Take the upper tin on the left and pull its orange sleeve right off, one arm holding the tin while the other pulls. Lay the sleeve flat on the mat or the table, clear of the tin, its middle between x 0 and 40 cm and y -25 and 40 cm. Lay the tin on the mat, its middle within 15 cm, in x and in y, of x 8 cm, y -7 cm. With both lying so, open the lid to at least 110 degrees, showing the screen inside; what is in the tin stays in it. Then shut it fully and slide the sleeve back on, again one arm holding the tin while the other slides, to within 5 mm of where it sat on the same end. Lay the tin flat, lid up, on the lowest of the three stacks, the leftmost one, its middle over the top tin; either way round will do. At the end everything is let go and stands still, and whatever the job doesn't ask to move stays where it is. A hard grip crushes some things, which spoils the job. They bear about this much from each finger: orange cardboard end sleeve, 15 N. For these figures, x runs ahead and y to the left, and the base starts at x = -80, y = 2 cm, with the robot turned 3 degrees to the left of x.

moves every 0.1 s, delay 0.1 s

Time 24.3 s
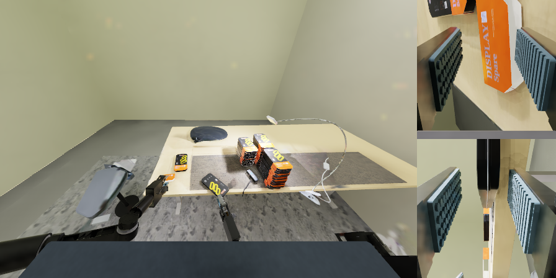C536 R517672340472500596499600500032 L434661363501553585498585447038 E500536

R516499489496498498493 L557490484507513499509
R523499501493497498486 L562493483506515499511
R528498512491496497490 L563495482506517498509
R531497518490495496487 L562502478504519498509
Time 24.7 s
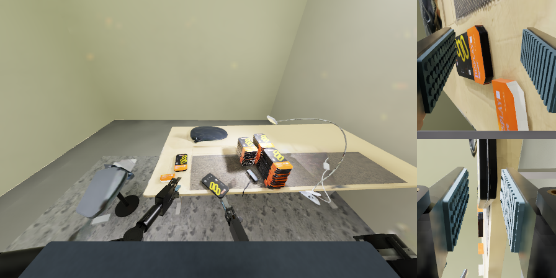C536 R524671337469508595502600492019 L459657357520543588490590458045 E500536

R532497521490495495491 L560508474502522499507
R529497524488493494492 L557513471501524500508
R528500526486491493495 L556516468500525500507
R522501527487490493500 L550516473499521500508
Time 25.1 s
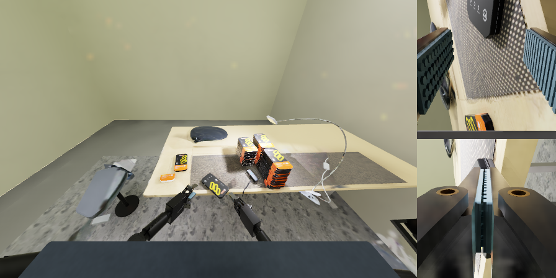C536 R536670346461526588510597476000 L484662346549540578478592466048 E500536

R516500529489490493500 L544515478499517500507
R504501525492493496500 L536512486500510500507
R493501522495496498500 L528511493500504500506
R486501515 L519508496500502499506
